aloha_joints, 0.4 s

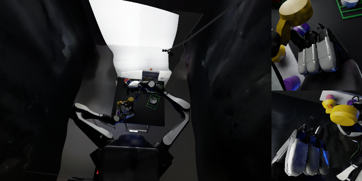R joints -3 -82 82 -126 34 79, 416 48 161, -69 48 -54, -63 -77 12, 73, tips 38 122 70, 40 22 77, 23 74 5, 38 72 -9, 49 71 -26. L joints 48 -58 31 111 31 87, 379 99 111, 89 38 -25, 11 -71 -69, 15, tips 34 -93 72, 35 -50 74, 17 -76 7, 31 -76 -4, 42 -80 -24. Camera -171 -5 1272, 51 2 -86, 4 -100 0
[0.832, -1.010, 0.533, 1.934, 0.534, 1.526, 0.16, 0.034, -0.093, 0.072, 0.035, -0.050, 0.074, 0.017, -0.076, 0.007, 0.031, -0.076, -0.004, 0.042, -0.080, -0.024, -0.048, -1.429, 1.432, -2.202, 0.589, 1.380, 0.78, 0.038, 0.122, 0.070, 0.040, 0.022, 0.077, 0.023, 0.074, 0.005, 0.038, 0.072, -0.009, 0.049, 0.071, -0.026]

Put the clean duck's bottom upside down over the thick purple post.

[0.889, -1.085, 0.577, 2.041, 0.615, 1.498, 0.00, 0.034, -0.094, 0.072, 0.035, -0.049, 0.074, 0.017, -0.076, 0.007, 0.031, -0.076, -0.004, 0.042, -0.080, -0.024, -0.047, -1.429, 1.431, -2.203, 0.589, 1.381, 0.84, 0.038, 0.121, 0.070, 0.041, 0.022, 0.077, 0.023, 0.074, 0.005, 0.038, 0.072, -0.010, 0.049, 0.071, -0.026]
